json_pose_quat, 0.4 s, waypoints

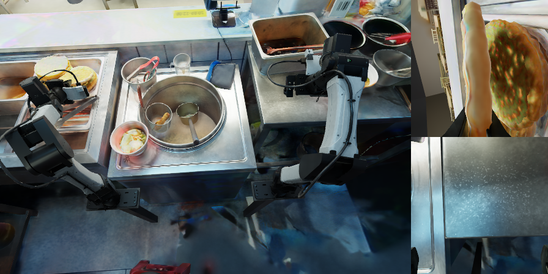R 273 -386 386, 45 2 -89, -3 -100 -4, 98. L 456 513 284, 93 -1 -37, -37 -2 -93, 13. Camera -188 -34 968, 46 -2 -89, -6 -100 -1
{"right": {"position": [0.273, -0.386, 0.386], "rotation": [0.014, -0.972, 0.018, -0.233], "gripper": 0.098}, "left": {"position": [0.456, 0.513, 0.284], "rotation": [0.388, -0.588, 0.583, -0.405], "gripper": 0.013}}

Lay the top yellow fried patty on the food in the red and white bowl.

{"left": {"position": [0.456, 0.515, 0.307], "rotation": [0.412, -0.571, 0.575, -0.416], "gripper": 0.008}}
